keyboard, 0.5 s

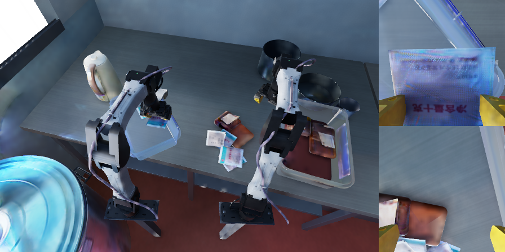R 342 708 581, 8 99 12, 78 1 -63, 82. L -142 711 528, 10 99 12, 97 -7 -24, 64. Camera 890, -1 83 56, 100 1 0

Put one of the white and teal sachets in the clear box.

R> a40 f21 w8 k3 q20 L> a35 f34 s6 i1 q7 j2 x5
